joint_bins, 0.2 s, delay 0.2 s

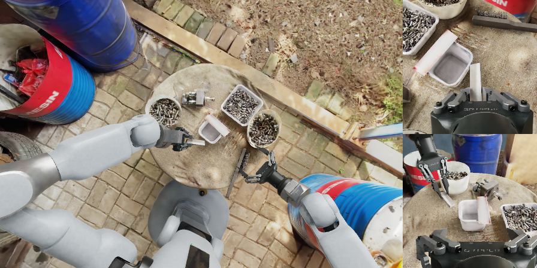R joints -119 -42 70 114 90 -9 -23, 444 -17 199, 21 76 -61, 96 -27 0, 101. L joints 96 44 -34 -116 -84 14 29, 403 191 113, 16 -44 -88, -94 -35 0, 23. Camera 388 136 1047, 6 4 -100, 45 -89 -1

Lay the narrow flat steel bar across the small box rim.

128 128 128 128 128 128 128 254 161 150 106 169 147 92 166 18
